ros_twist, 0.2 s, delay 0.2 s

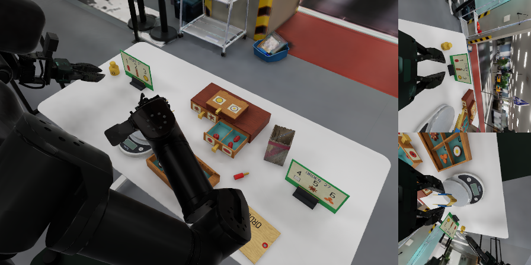R 409 68 108, 41 54 -74, 11 78 62, 44. L 446 381 105, 84 -27 -47, -31 -95 0, 31. Camera 5 -475 805, 50 41 -76, 64 -77 0

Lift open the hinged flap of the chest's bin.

right_twist: {linear: {x: -0.037, y: -0.099, z: 0.058}, angular: {x: 1.28, y: 0.58, z: -0.69}}
right_gripper: {position: 0.042}
left_twist: {linear: {x: 0.050, y: -0.237, z: -0.014}, angular: {x: -0.03, y: -0.06, z: -0.08}}
left_gripper: {position: 0.023}
